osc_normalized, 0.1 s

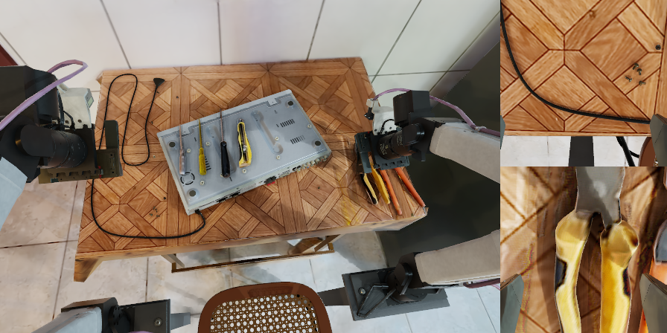R 297 -337 40, 35 3 -93, 7 -100 0, 70. L 280 309 187, 46 0 -89, -1 -100 0, 86. Camera 2 66 694, 45 -11 -89, -13 -99 5

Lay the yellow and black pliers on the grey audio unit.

[0.004, 0.000, -0.020, 0.000, -0.010, -0.001, -0.62, 0.000, 0.000, 0.000, 0.000, 0.000, 0.000, -1.00]
